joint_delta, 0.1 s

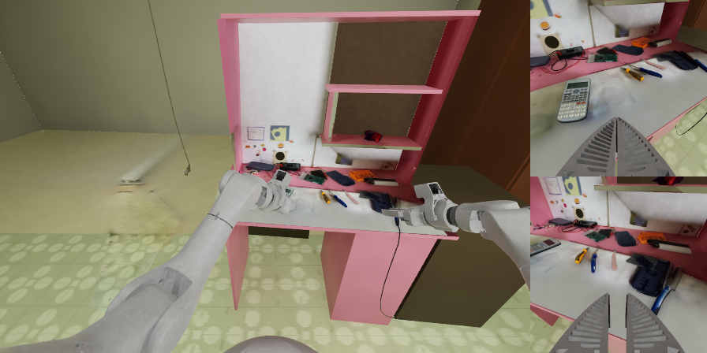R joints -65 -35 17 -93 11 -49 37, 515 -451 82, 79 17 -59, 21 -98 0, 27. L joints 42 -1 26 -90 -3 65 -13, 552 -86 83, 63 -44 -64, -58 -82 -1, 0. Base. Camera -116 26 607, 86 -1 -50, -1 -100 0

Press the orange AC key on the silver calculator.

R500500500500500500500501 B509503503
